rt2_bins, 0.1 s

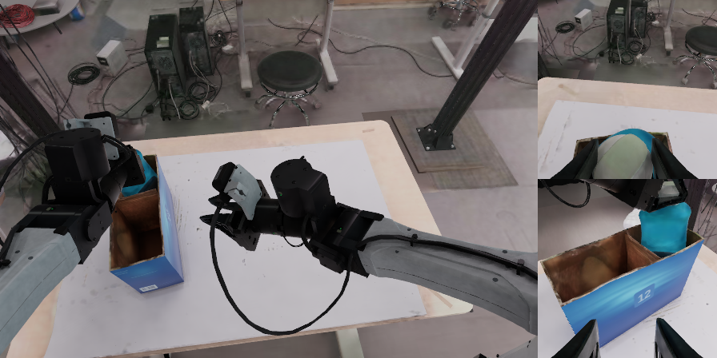R 321 105 235, 37 88 -31, 92 -39 0, 34. L 468 280 240, 89 9 -45, 11 -99 2, 33. Camera 49 38 709, 57 -7 -82, -12 -99 0

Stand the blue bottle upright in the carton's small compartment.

0 128 128 128 128 128 128 168 128 128 125 128 129 128 255
